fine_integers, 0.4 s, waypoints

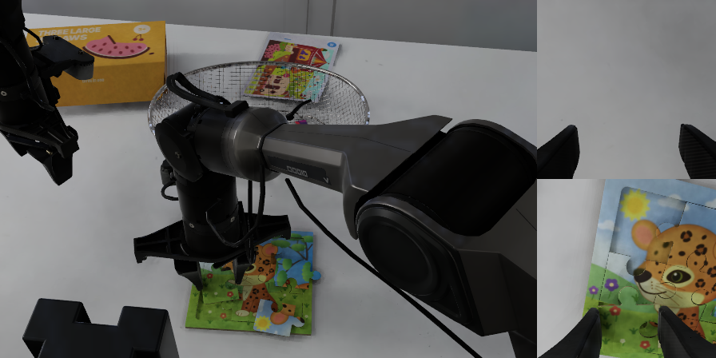R 253 41 34, 0 0 -100, 33 -95 0, 39. L 344 271 100, -1 0 -100, -53 -85 1, 69. Camera -116 -72 616, 67 10 -74, 14 -99 0
25318,4102,3385,30969,5175,56,3884,34377,27090,10011,30119,-8729,-88,6885

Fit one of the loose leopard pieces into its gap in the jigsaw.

23991,4170,2893,31345,2208,-25,3428,34376,27075,10000,30119,-8726,-90,6986
